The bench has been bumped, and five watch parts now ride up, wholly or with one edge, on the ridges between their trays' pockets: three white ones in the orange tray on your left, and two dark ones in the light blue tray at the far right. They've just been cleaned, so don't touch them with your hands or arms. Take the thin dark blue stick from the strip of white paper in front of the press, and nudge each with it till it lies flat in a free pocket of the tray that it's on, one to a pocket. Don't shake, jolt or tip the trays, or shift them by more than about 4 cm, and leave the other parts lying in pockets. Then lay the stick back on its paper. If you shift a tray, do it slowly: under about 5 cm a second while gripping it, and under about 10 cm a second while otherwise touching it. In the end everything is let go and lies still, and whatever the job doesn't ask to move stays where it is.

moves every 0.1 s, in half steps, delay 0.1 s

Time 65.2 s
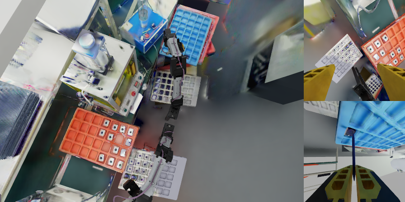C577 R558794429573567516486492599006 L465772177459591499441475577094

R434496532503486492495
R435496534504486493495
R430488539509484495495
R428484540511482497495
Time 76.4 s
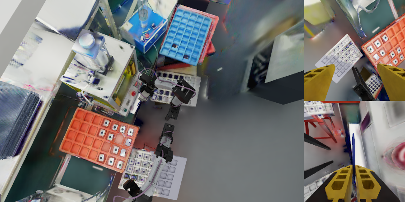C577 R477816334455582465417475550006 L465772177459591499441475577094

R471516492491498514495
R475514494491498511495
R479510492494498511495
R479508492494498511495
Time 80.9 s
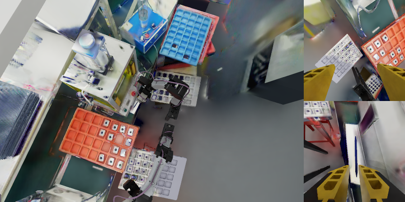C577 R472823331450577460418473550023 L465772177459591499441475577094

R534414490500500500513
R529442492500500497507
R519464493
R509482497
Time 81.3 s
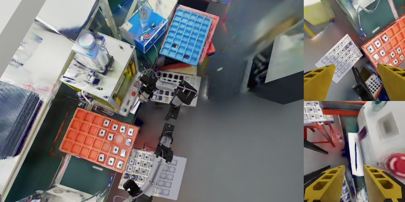C577 R476813330449577461418471550039 L465772177459591499441475577094

R501486501
R496484504
R494482506
R494484506
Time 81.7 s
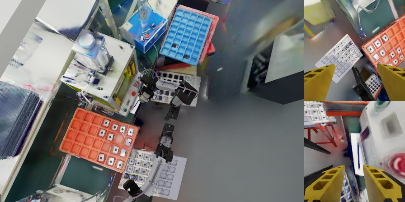C577 R477812329451577460418474550039 L465772177459591499441475577094

R496488504
R499494501
R500496503
hold
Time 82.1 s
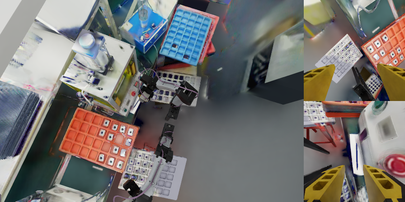C577 R476811330450577460418472550039 L465772177459591499441475577094

hold
hold
hold
hold
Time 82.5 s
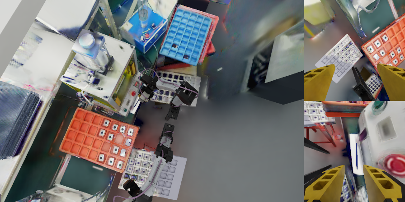C577 R476811330450577461418472549039 L465772177459591499441475577094

hold
hold
hold
hold
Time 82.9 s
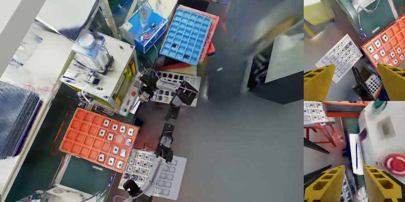C577 R476810330450577461418472549039 L465772177459591499441475577094

hold
hold
hold
hold
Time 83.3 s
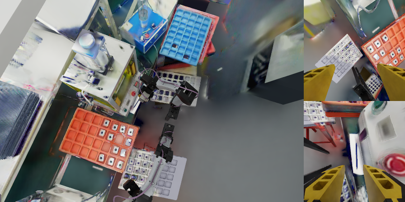C577 R476810330450577461418472549039 L465772177459591499441475577094

hold
hold
hold
hold
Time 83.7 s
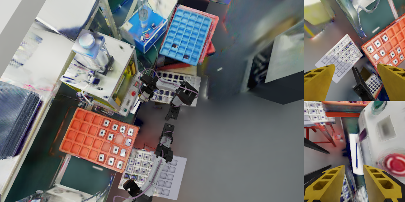C577 R476810330450577461418472549039 L465772177459591499441475577094

done
